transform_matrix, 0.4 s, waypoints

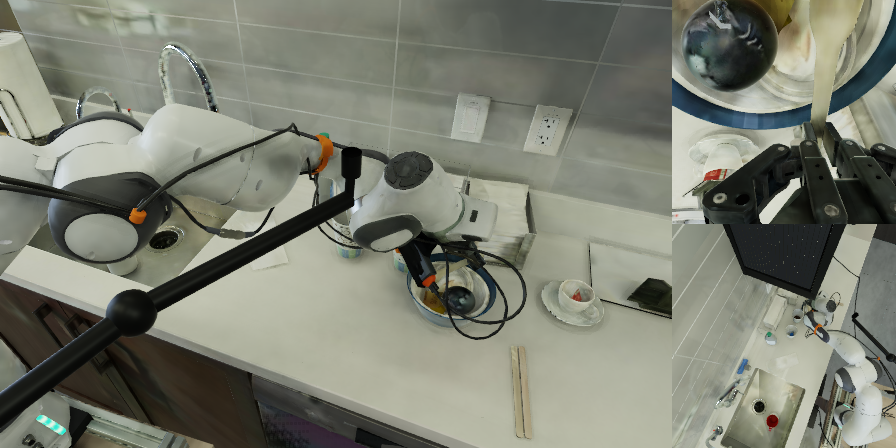R 518 -710 96, 42 -40 -81, 80 59 13, 10. Camera -161 -637 722, 72 23 -65, 30 -95 -1
matrix: -0.432 0.796 0.423 0.518 0.702 0.591 -0.396 -0.710 -0.566 0.126 -0.815 0.096; gripper: 0.010

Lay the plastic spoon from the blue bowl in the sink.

matrix: -0.564 0.810 0.160 0.531 0.703 0.573 -0.422 -0.678 -0.433 -0.125 -0.893 0.138; gripper: 0.000
